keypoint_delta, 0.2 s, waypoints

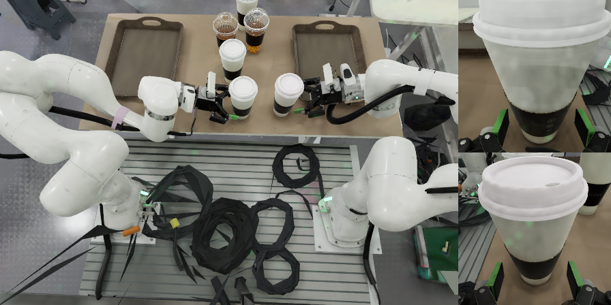R 230 832 527, -93 37 0, 0 1 100, 83. L 33 849 513, 95 32 -3, -3 0 -100, 83. Camera 895, 0 93 37, 100 0 0

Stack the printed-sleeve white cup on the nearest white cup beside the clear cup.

R474505500500501501501501501 L515504500501500501501500501
